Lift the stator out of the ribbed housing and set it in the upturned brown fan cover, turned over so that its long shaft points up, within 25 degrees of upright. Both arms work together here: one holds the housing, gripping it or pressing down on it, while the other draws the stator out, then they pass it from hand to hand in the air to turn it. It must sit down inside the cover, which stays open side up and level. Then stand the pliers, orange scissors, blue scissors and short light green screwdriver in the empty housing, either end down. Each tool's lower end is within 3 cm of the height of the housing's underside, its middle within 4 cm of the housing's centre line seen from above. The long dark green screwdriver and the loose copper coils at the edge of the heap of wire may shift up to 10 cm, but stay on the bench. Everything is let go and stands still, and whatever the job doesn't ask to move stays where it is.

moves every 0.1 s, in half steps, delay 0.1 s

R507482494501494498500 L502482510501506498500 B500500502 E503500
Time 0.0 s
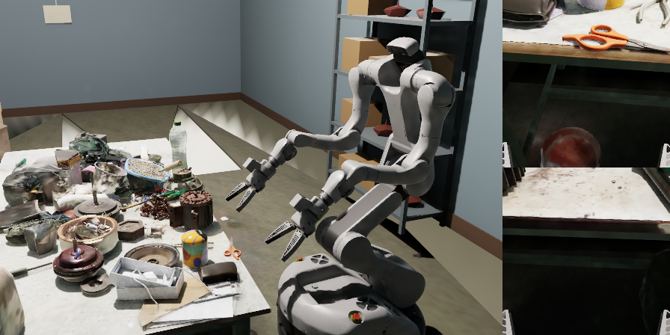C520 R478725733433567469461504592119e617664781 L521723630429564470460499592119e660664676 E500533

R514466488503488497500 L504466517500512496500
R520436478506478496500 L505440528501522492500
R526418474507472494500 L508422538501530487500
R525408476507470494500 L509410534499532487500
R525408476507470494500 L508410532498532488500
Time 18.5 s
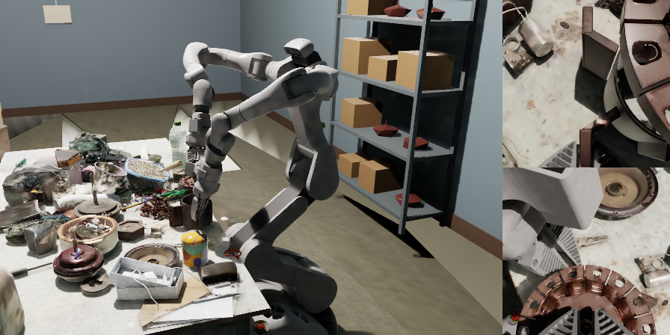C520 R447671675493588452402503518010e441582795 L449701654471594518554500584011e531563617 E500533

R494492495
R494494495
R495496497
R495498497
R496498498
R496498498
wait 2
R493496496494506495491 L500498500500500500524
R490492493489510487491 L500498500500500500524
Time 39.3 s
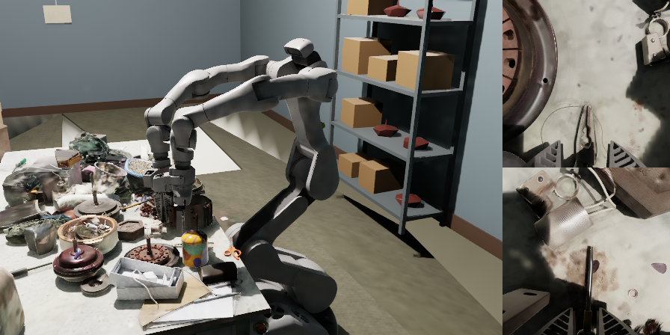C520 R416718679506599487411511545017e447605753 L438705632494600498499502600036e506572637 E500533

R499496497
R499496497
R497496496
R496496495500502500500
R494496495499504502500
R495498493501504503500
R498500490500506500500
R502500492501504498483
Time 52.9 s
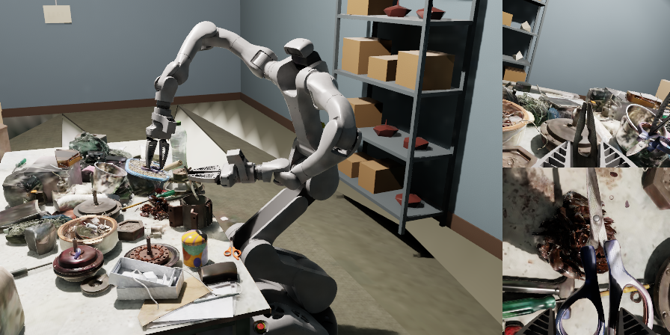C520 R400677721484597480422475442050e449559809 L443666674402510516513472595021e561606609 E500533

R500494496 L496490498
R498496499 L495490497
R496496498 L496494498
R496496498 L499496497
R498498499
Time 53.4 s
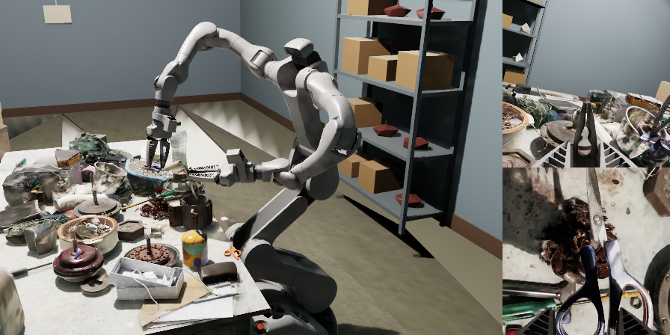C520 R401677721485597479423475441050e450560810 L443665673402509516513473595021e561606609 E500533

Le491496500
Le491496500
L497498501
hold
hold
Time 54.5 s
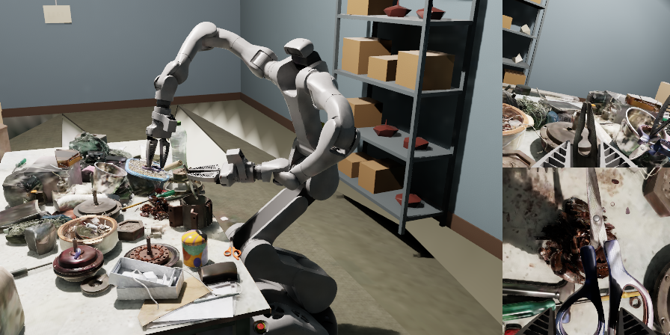C520 R401677721484596479423475441050e450560810 L443665673402509516513473595021e560607609 E500533

L506552505
L507568508
L510578512
L510576512
L508562511
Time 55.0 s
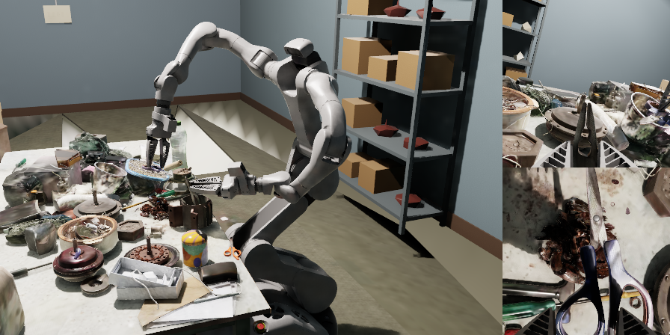C520 R401677721484596479423475441050e450560810 L444681674402509516513473595021e554616613 E500533

L507548508
L505530507
L503518506
L501506503500500500520
L500502500500500500520
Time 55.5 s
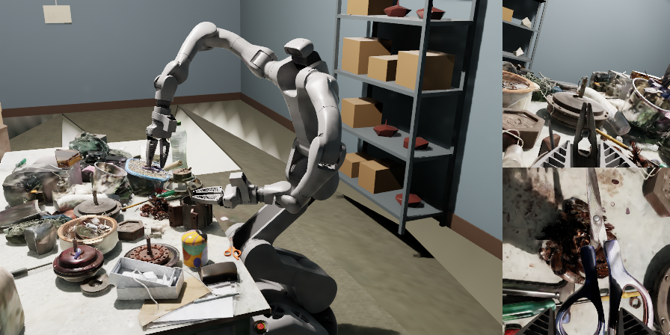C520 R401677721484596479423475441050e450560810 L446688675402509516513473595021e551622616 E500533

L498500499500500500518
hold
Le510502498
Le510502498
L504510500
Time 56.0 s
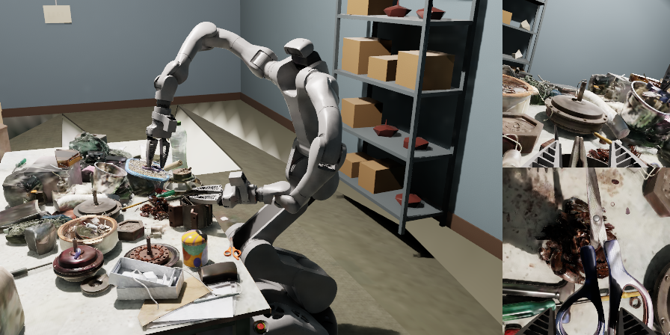C520 R401677721484596479423475441050e450560810 L445687675402508517514473595039e552622616 E500533

L502504501
hold
L513496498
L523490494
L539486491497504501500
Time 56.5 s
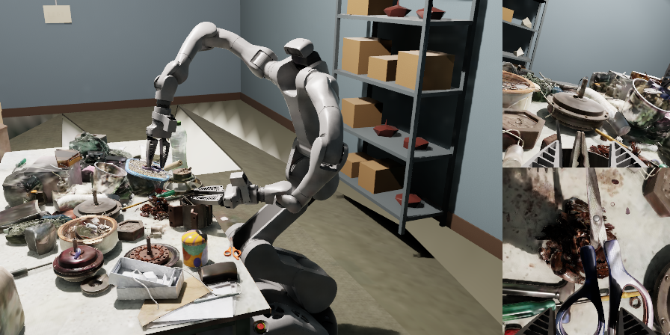C520 R401677721484596479423475441050e450560810 L447687675402509516513473595039e554621615 E500533

L546482486496508500500
L533482476487526500500
L517484468478542500500
L505486446468550501508
L506486442462554500508
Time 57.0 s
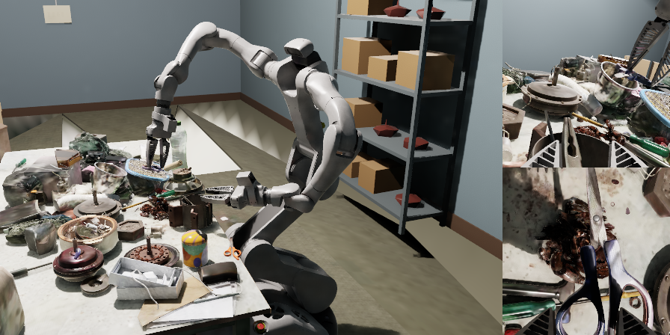C520 R401677721484596479423475441050e450560810 L457686673409514539536482591041e562609610 E500533

L509494435456552497510
L511498431454552496507
L519506429450552492511
L523510426447548490508
L528514420444540486512
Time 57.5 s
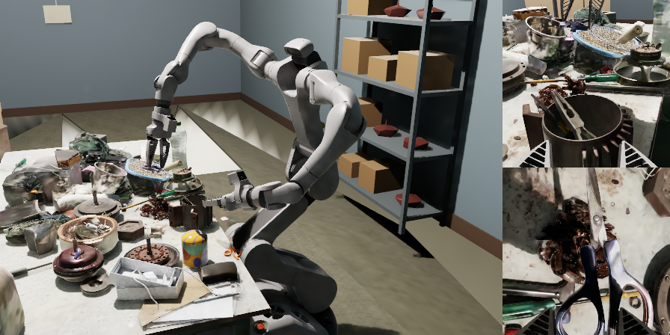C520 R401677721484596479423475441050e450560810 L464689660439541568577508564056e565590607 E500533

L532520417442536481509
L532522413441530478511
L535526412441528476508
L535526412440524473505e474436507
L537530413438522472500e457438509
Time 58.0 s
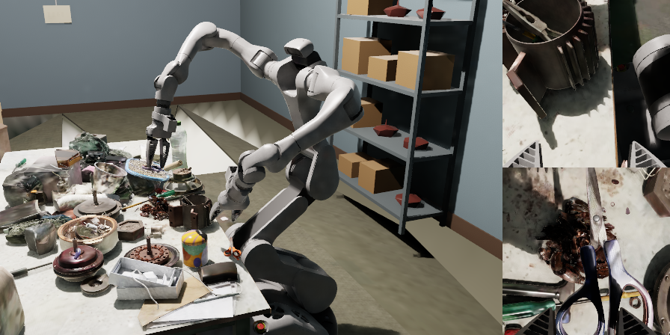C520 R401677721484596479423475441050e450560810 L478699638476586546595512528072e563574608 E500533

L525522409436524476500
L528524413436526476500
L521520434449520480500
L513512453463516485500
L507506474480510492500
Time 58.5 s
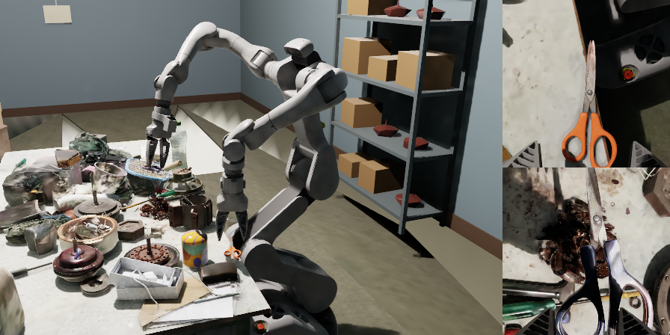C520 R401677721484596479423475441050e450560810 L484705618499600503600501507073e551564611 E500533

L501502494493504496500
hold
hold
hold
hold
hold
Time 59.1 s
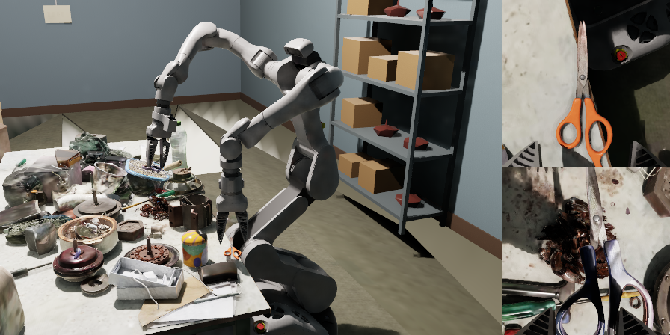C520 R401677721484596479423475441050e450560810 L485706618501600500600499505073e546563612 E500533

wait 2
L498510499
L498522499
L498540499
L500554500
L502546501
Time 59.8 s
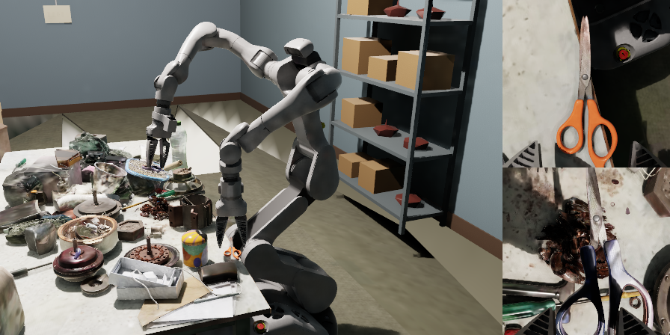C520 R401677721484596479423475441050e450560810 L484711617500600499600500505073e544565612 E500533

L504534502
L499520502
L499512502
L498504504
hold
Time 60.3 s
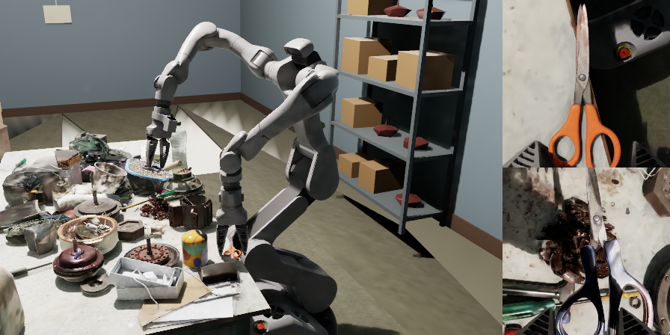C520 R401677721484596479423475441050e450560810 L485717617501600499600499506073e541569612 E500533

L499500502501502503460
L499500502501502503460
L503502504500500500460
L501500503500500500460
L502500501500500500460
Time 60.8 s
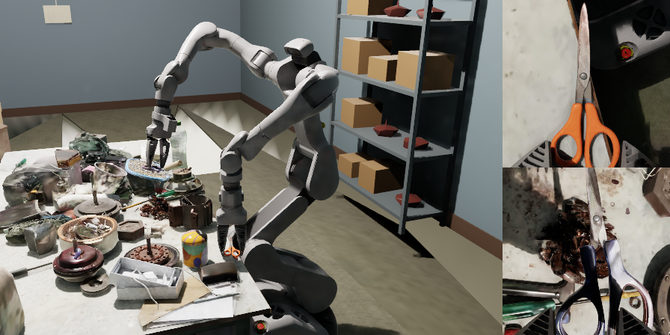C520 R401677721484596479423475441050e450560810 L484717617500600499600500505056e542568612 E500533

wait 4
L500492500
L500482500
L496450500502502501490
L493424501502504501490
L466414514511524510490
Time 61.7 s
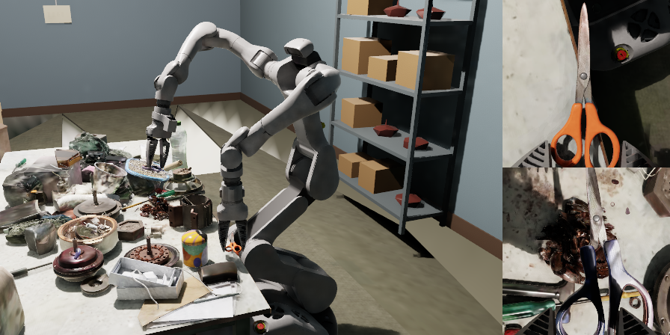C520 R401677721484596479423475441050e450560810 L485711618501600500600499504056e545566612 E500533

L443418527516542517490
L429420540510554528490
L419416552501562537490e547488496
L420416566490562545490e559492495
L427422570482556547490
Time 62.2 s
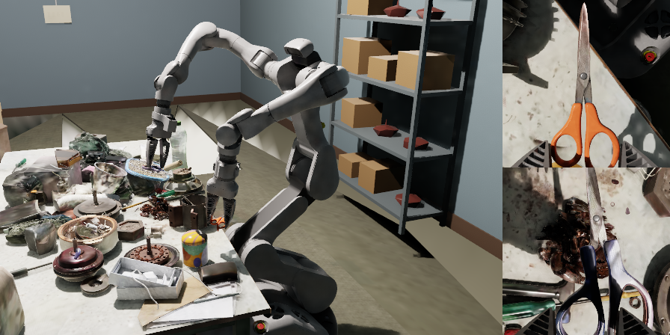C520 R401677721484596479423475441050e450560810 L468690629478597508587523457056e556560611 E500533

L431422577475552548490
L435424577471550550490
L441430578469546551490
L445434579466542552490
L453442581465538549490
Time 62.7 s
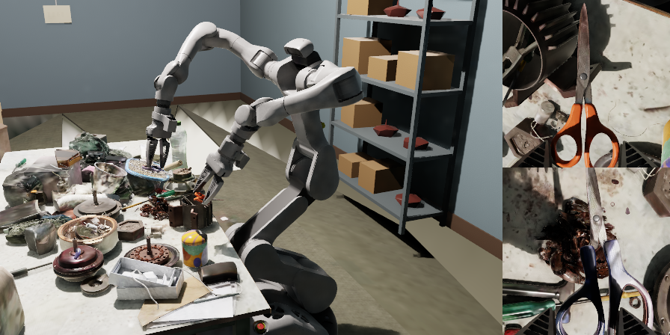C520 R401677721484596479423475441050e450560810 L452673648439580501543534416056e566563610 E500533

L462450582466534548490
L473464578467530546490
L482474578469526542490
L492488563477518531490
L501502550485512519490
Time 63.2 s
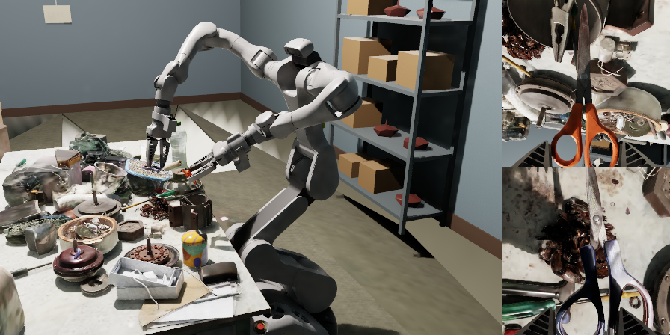C520 R401677721484596479423475441050e450560810 L444661663414551499511517402056e561571608 E500533

L502506526493506510490
L502506510
hold
L496496498
L496496498
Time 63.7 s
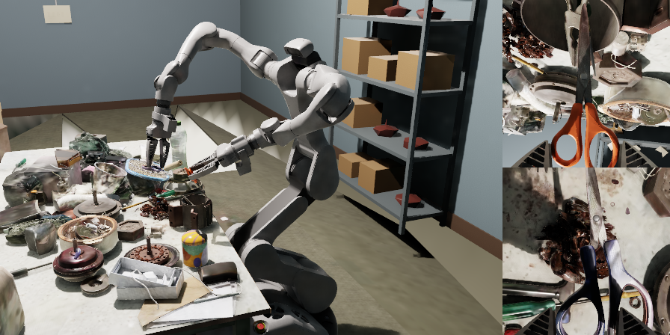C520 R401677721484596479423475441050e450560810 L445663669411546500506513401056e554576608 E500533

L496496498
L496496500
L496498500
L500500500
hold
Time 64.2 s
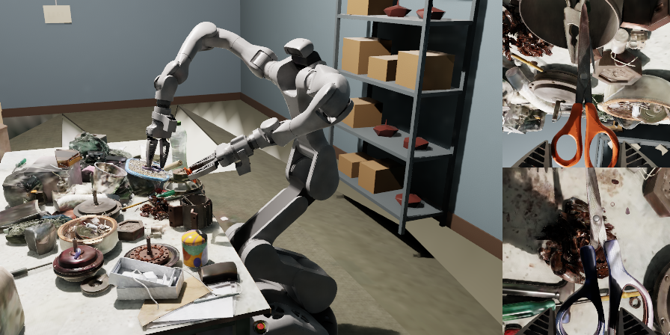C520 R401677721484596479423475441050e450560810 L444662668411545500506513401056e553577608 E500533

hold
L496498512490504506490
L491496522480508512490
L497528528481508510490
L501554523485508508490
L510578515492504503490e475574505
L513586505e494576503
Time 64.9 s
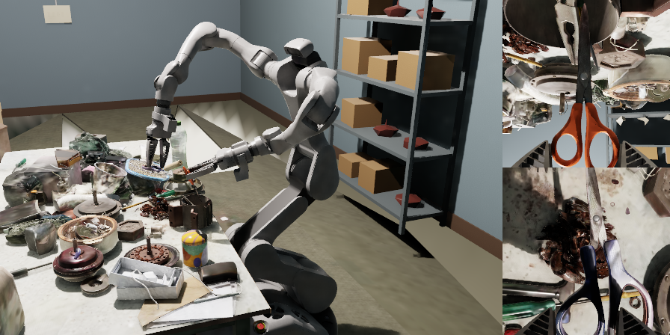C520 R401677721484596479423475441050e450560811 L442667673406535499500498400056e543586610 E500533

L520598497
L517590498
R506492492496488500490 L511568501
R514486482491476500490 L508552502
R526478473484458501490 L504532505e513528500
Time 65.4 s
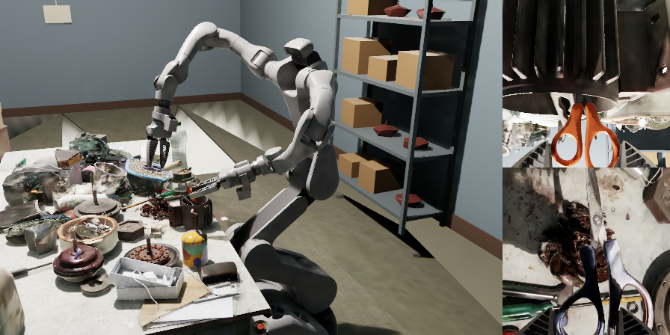C520 R402675719486596475429473435050e451561813 L445685671407536499501498400056e541599612 E500533

R533470463478446502490 L504520505e519522499
R539468460478442504490 L509518500499500497529
R539470460478442507490 L504508500499500497529
R542476459480442512490e500536513 L500502500500500500526
R546480456480442517490e498534508 L501502498500500500505
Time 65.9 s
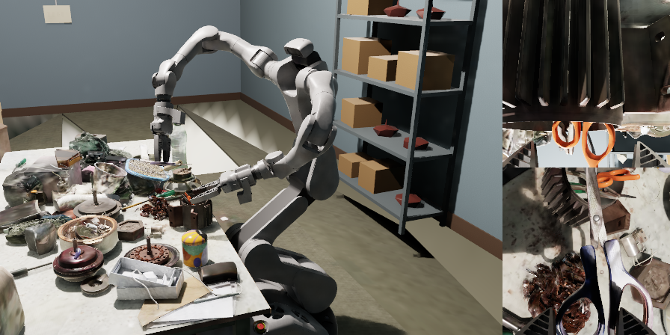C520 R411668709498589455467457416050e453566819 L445688672407537499501499400081e542603612 E500533

R552488457482448522490 Le515504497
R551488454482450529490 Le516504495
R554484449482454538490 L515498501
R552484448482460543490 L521484502
R548480444482466547490 L531470492501498498500
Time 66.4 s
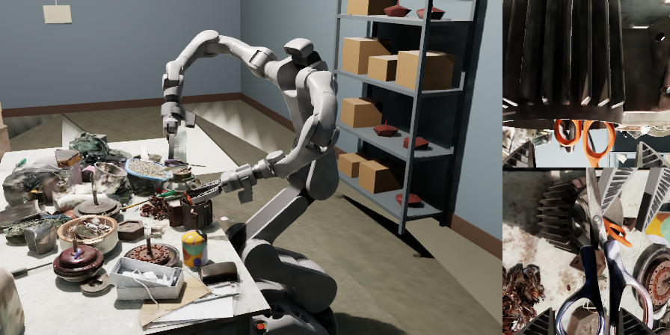C520 R423664697497581441521443421050e454571822 L447687672407537499500499400083e545603611 E500533

R542482445484472552490 L533458484502494496500
R542480445486478556490 L505440455508480493500
R539480446488482557490 L476430429515468488500e543446486
R539484448489484560490 L466432410517468493500e549446487
R541490452492486559490e471522469 L474450398515472497500
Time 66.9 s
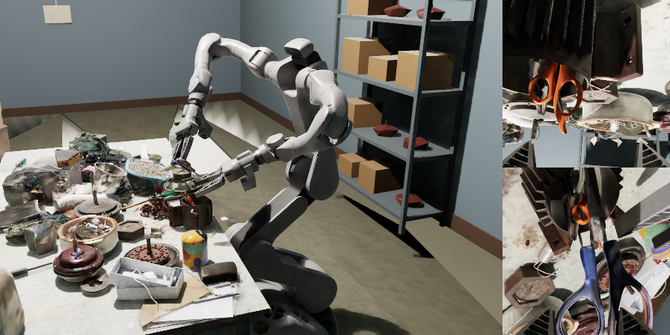C520 R432658682470563429569463438050e455576823 L448675660412545487519508402083e558594608 E500533

R545498458494490555490 L492464385499482506500
R545508462494494551490 L510468381482492513500
R542540477498496530490 L527488397477496509500
R536570492501496512490 L527488419478498507500
R516580504 L517494455489498503500
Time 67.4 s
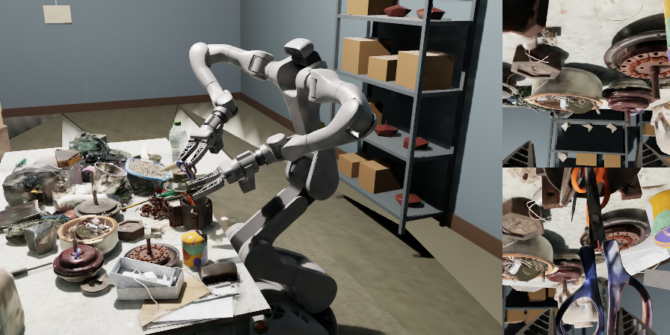C520 R439661674453544424582490443050e446583811 L453672638411540477525500403083e575589608 E500533

R509586509 L489472474495498506500
R505586512 L492486494
R504584513 L499498497
R503566511
R504552509
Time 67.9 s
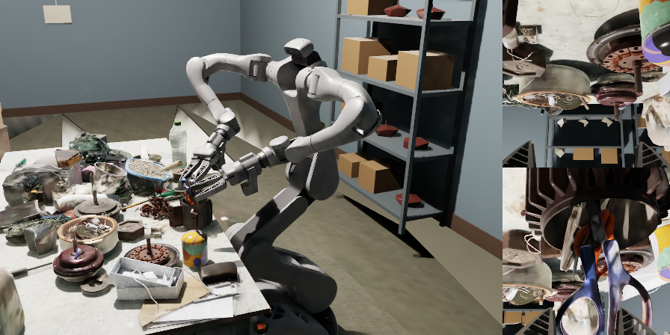C520 R440679675453545424582490444050e444595806 L451668635410537475526499403083e578588609 E500533

R502532505
R500520504e506520505
R499508502500500500518e505514507
R501506503500500500518 Le492494498
R500502500500500500517 Le492494498
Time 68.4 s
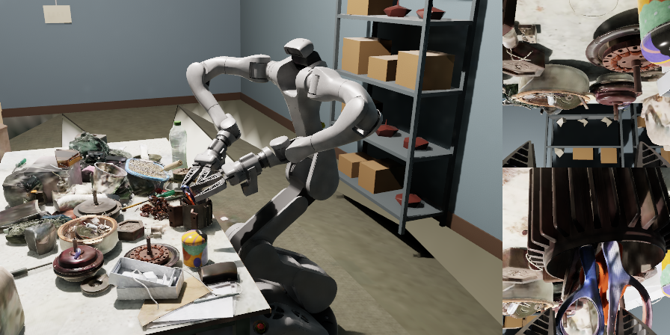C520 R440683676453545424582490443056e445599806 L452669635410537475526498403083e578588609 E500533

L495492497
hold
L503504499
hold
hold
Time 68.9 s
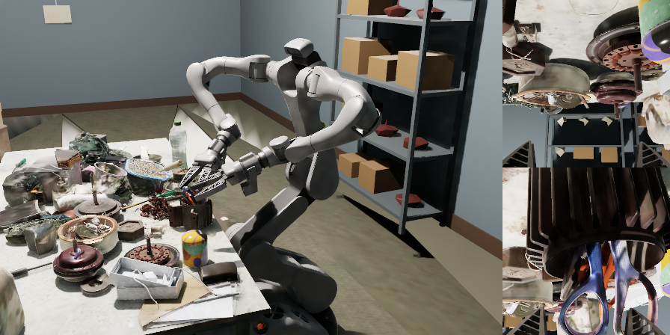C520 R440683676453545424582490444066e445599806 L451668634410536475526498403083e577587608 E500533

hold
hold
hold
hold
R503494508
R506488514
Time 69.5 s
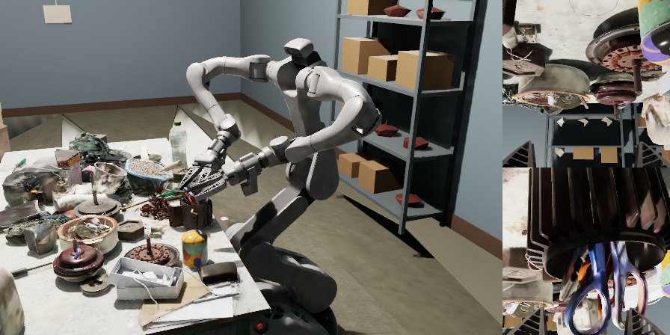C520 R440683676453545424582490443066e445598807 L451668634410537475526498403083e577587608 E500533

R516472522
R519460528
R515454524510492498500
R508454515520484497500
R497442501525474495500e527400548
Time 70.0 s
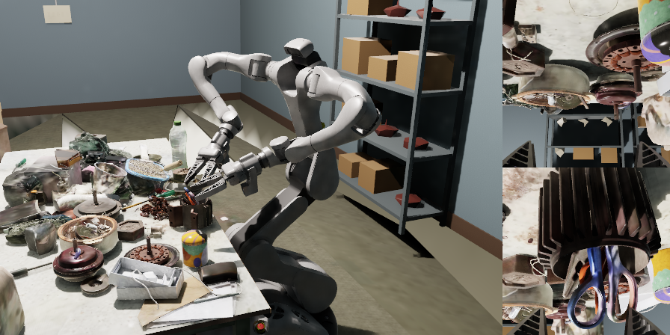C520 R445680683458552426584491446066e448590813 L451668634410537475526498403083e577587608 E500533

R493440496528470494500e528402537
R490434502526468493500
R488436505525466495500
R482438509526464498500
R484444514526462498500
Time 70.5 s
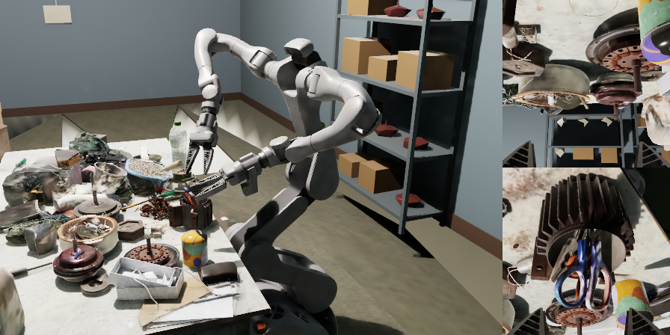C520 R448669685485573433595492470066e452566818 L451668634410537475526498403083e577587608 E500533

R485458515521472500500e505442473
R486472513515480501500
R495488509507490499500
R492494503
R495498502
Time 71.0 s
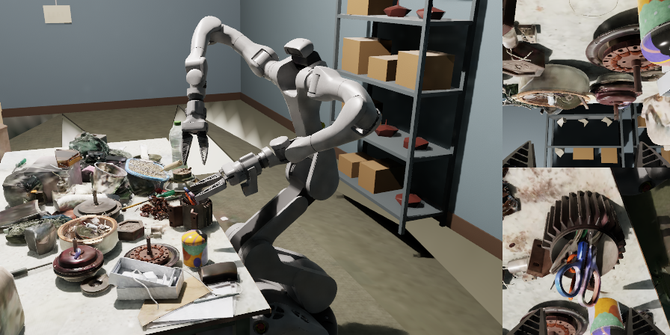C520 R446661688499581442599493487066e453554812 L451668634410537475526498403083e577587608 E500533

R495498502
R496498500
hold
hold
hold
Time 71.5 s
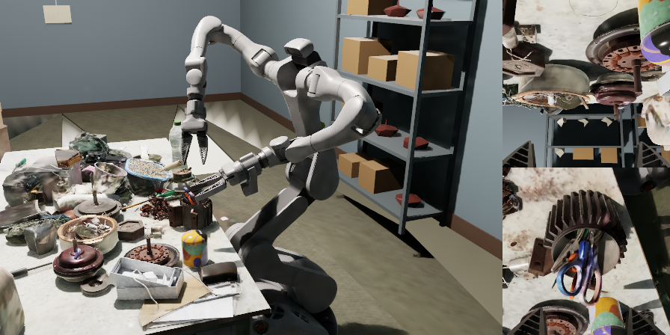C520 R446661688498581442599493488066e453554812 L451668634410537475526498403083e577587608 E500533

hold
hold
hold
hold
hold
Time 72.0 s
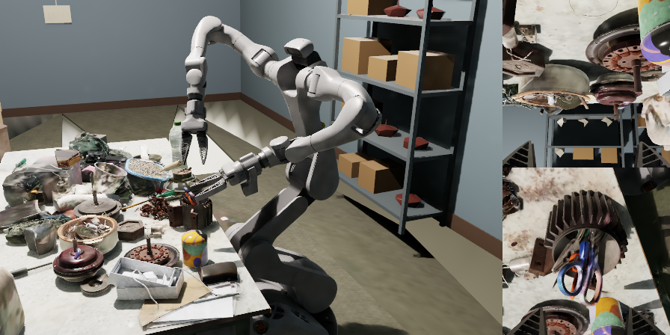C520 R446661688498581442599493488066e453554812 L451668634410537475526498403083e577587608 E500533

hold
hold
hold
hold
hold
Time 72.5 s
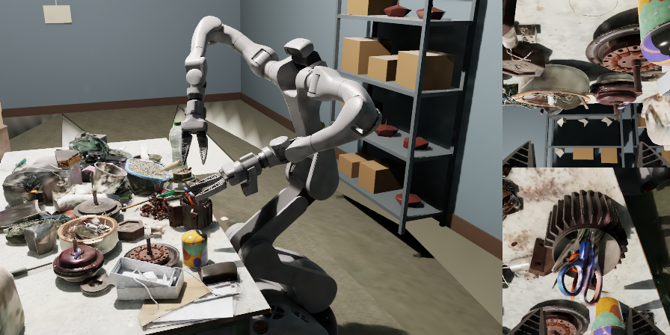C520 R446661688498581442599493488066e453554812 L451668634410537475526498403083e577587608 E500533

done
